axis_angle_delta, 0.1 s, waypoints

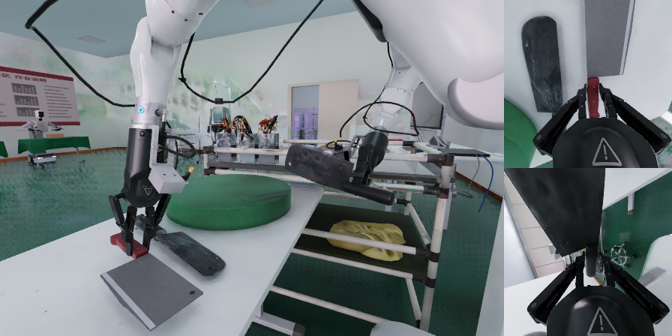R 17 89 144, 1 91 -41, -5 -41 -91, 31. L 353 485 59, -1 22 -98, 6 97 21, 29. Camera -98 709 306, 57 -80 -19, -82 -58 -2

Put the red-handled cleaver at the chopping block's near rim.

right position: -0.1 0.0 0.0; rotation: -0.32 -0.43 0.84 0.5; gripper: 0.0
left position: 0.1 0.3 0.3; rotation: 1.00 0.09 0.02 0.4; gripper: 0.0
